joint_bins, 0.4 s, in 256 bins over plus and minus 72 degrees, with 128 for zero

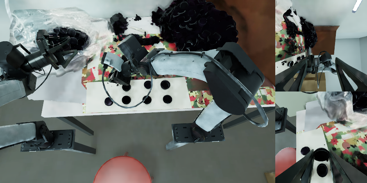R joints 47 95 54 -10 -24 -21, 236 37 102, 11 70 -70, 98 -21 -6, 39. L joints 3 73 23 52 65 -90, 296 171 232, 46 -89 1, -2 0 100, 73. Camera -103 -55 719, 39 -2 -92, -5 -100 0

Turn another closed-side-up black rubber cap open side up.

139 148 154 101 144 134 92 139 126 132 123 134 127 191
